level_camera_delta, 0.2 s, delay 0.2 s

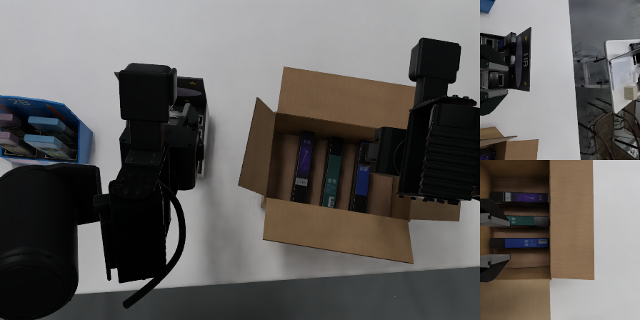R 203 636 155, 2 98 19, 99 2 -16, 35. L -80 570 195, 5 70 71, 100 0 -8, 22. Camera 803, 0 97 24, 100 0 0

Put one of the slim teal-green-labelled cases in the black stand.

R501523500500500499499 L502529503499500500488
